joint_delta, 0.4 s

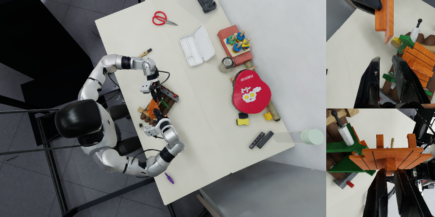R joints -67 -43 33 19 1 -73 69, 263 -10 197, -10 79 -60, -23 57 79, 9. L joints -65 59 -55 16 -36 -27 -70, 293 43 164, -11 -85 -51, -76 40 -51, 16. Camera 240 -160 1040, 7 17 -98, 93 -37 0

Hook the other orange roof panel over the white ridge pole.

R500500500500499500500491 L500493508550484468465501
